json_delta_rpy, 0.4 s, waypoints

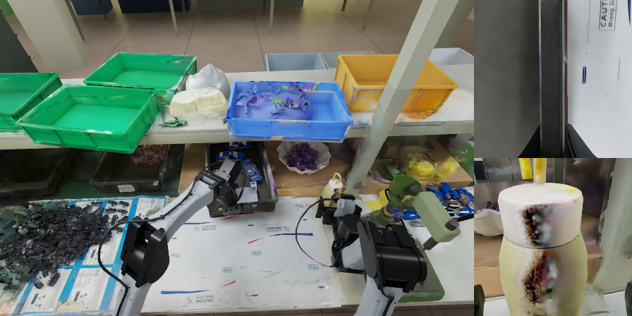R 445 -376 114, 98 -16 -12, -16 -99 1, 98. L 434 -23 117, 24 -36 -90, -97 -10 -22, 14. Camera -80 -21 890, 70 0 -71, -3 -100 -3

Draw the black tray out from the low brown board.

{"right": {"position": {"x": -49.1, "y": 13.2, "z": 9.9}, "rotation": {"roll": 0.8, "pitch": 0.3, "yaw": 1.3}, "grip": 1.00}, "left": {"position": {"x": -79.0, "y": -17.5, "z": 1.2}, "rotation": {"roll": -3.6, "pitch": 12.5, "yaw": -2.3}, "grip": 0.00}}
